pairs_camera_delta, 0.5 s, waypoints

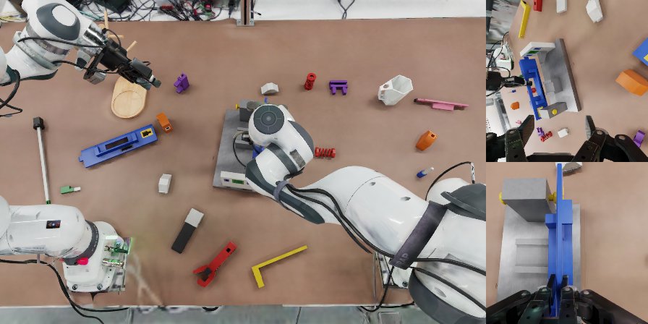R 62 -69 987, 1 7 100, 99 11 -2, 9. L -282 -241 908, 66 47 59, -63 -9 77, 70. Camera 1039, 0 -34 -94

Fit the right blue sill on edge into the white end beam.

R: position x=-8 y=-3 z=+9 rotation rx=+0.2 ry=+1.4 rz=+0.6 grip=-9 | L: position x=+0 y=+0 z=+0 rotation rx=+0.0 ry=+0.0 rz=+0.1 grip=-1
